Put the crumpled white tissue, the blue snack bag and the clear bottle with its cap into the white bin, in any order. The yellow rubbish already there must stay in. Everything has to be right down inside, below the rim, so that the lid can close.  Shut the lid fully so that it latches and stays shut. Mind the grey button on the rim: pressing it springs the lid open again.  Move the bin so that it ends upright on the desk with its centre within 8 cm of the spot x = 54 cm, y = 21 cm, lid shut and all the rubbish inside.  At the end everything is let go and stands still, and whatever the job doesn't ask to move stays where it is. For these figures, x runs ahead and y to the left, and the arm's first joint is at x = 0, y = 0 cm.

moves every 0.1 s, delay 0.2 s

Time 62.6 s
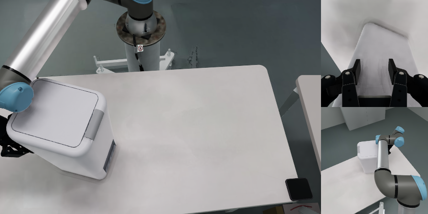C563 R406710321550586496514487402049

R518498504
R517498504
R517498504
R517498504
R517498503
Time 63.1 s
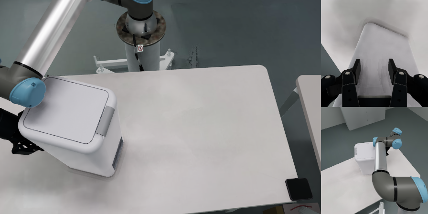C563 R413710323550586496514487402049

R517498504
R517498504
R517498504
R517498504
R518498504
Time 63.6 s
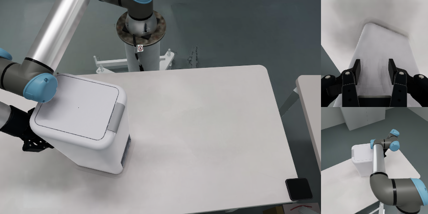C563 R420710325550586496514487402049

R518498504
R517498504
R516498504
R517498504
R517498504
